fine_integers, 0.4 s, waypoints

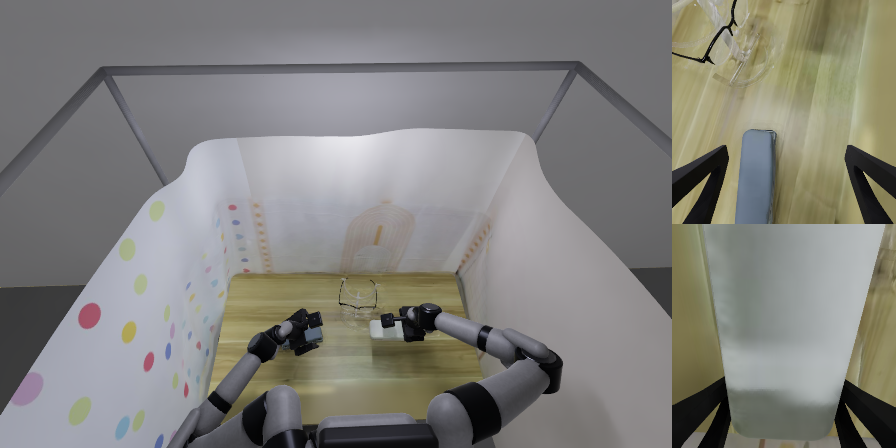R 373 -204 159, -1 5 -100, 100 1 -1, 68. L 361 130 191, 19 -60 -78, -97 -22 -6, 89. Camera -49 69 1277, 64 -2 -77, -3 -100 1
37322,-20367,15899,-21840,-21947,-451,6757,36103,12957,19137,20523,-16840,7865,8889

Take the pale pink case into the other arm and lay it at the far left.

37678,-10470,18870,-20267,-23445,-460,2678,35758,9745,22828,18842,-15448,8719,8968
